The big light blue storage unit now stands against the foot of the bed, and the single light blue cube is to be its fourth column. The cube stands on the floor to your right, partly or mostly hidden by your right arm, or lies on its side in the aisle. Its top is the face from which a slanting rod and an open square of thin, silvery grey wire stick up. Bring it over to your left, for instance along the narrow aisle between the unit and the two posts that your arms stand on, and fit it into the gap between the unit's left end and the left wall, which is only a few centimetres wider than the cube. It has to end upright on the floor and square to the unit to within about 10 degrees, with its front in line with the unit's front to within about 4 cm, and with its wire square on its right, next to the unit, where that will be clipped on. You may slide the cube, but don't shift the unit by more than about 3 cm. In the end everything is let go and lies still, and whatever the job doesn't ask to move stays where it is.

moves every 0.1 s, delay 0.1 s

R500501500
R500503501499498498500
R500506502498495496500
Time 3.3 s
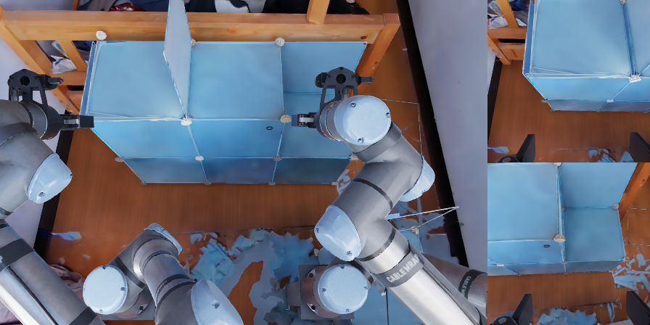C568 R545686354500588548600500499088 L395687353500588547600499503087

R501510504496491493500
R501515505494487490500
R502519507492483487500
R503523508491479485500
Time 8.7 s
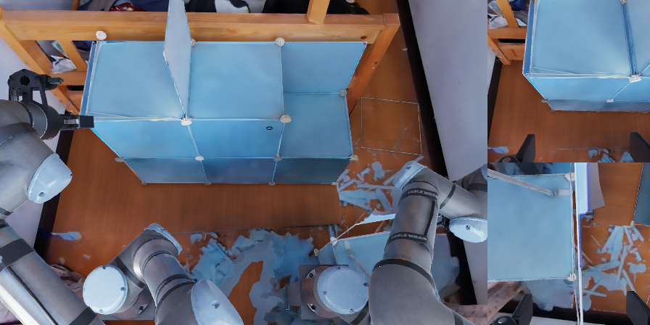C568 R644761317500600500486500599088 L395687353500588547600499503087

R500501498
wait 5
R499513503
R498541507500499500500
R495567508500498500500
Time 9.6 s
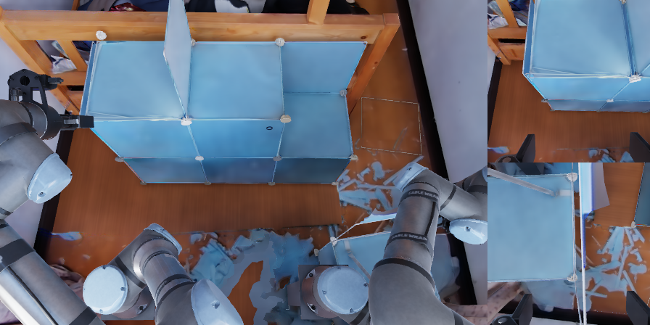C568 R644763317500600500486500599088 L395687353500588547600499503087

R493573507
R493558504
R494539502
R496521501
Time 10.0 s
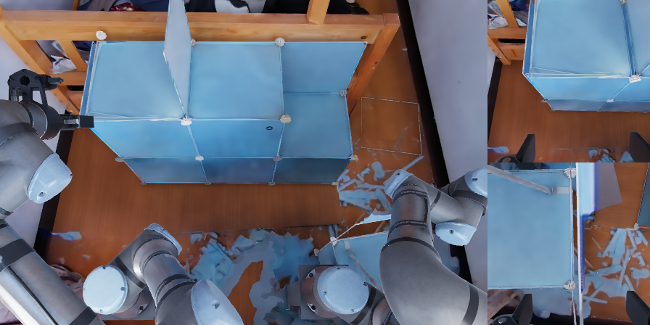C568 R643778318500600500484500599088 L395687353500588547600499503087

R498510500
R499505500
R500502500
hold
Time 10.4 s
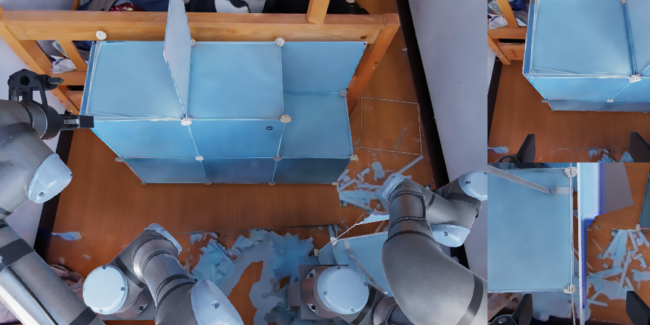C568 R642781318500600500484500599088 L395687353500588547600499503087

hold
hold
hold
R500499500500500500460
R500499500500500500460
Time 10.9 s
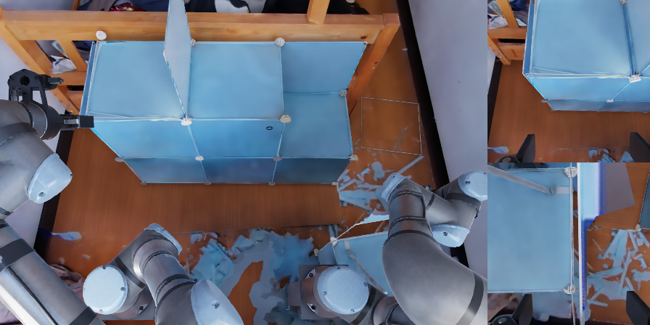C568 R642782318500600500484500599088 L395687353500588547600499503087

R500499500500500500460
hold
R501499501500500499460
R501500501500500499460
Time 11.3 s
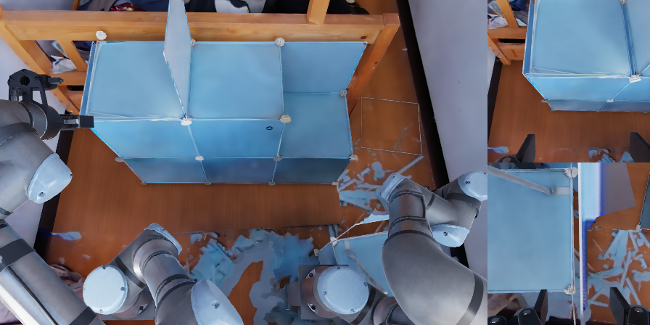C568 R642782318499600500484500599047 L395687353500588547600499503087

R501500501500500499460
R500500501500500500460
R500500500500500500460
R500500500500500500472
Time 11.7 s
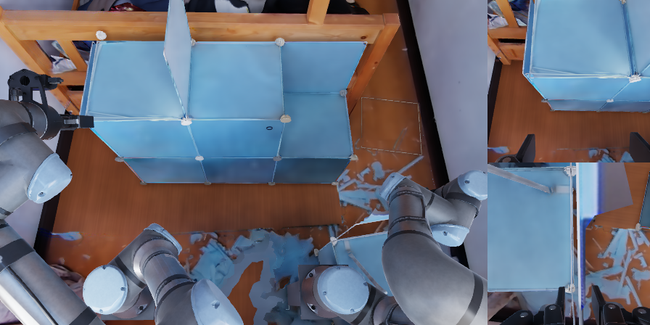C568 R642781319500600500484500599021 L395687353500588547600499503087

R500501500500500500487
R500501500500500500493
R500500500
R499500500
